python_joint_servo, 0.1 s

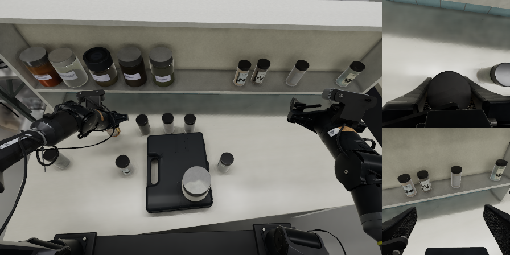R joints -17 52 -40 0 17 1, 301 -368 306, 89 -20 -40, -22 -97 -2, 99. L joints -15 97 -57 21 29 -38, 389 233 120, 49 5 -87, 13 -99 1, 43. Camera 14 -21 694, 51 -5 -86, -5 -100 3
right.servo_j([-0.290, 0.910, -0.702, 0.000, 0.302, 0.011])
right.gripper.move(0.099)
left.servo_j([-0.259, 1.695, -0.997, 0.363, 0.499, -0.664])
left.gripper.move(0.043)

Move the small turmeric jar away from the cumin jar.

right.gripper.move(0.100)
left.servo_j([-0.278, 1.777, -0.993, 0.515, 0.445, -0.836])
left.gripper.move(0.000)
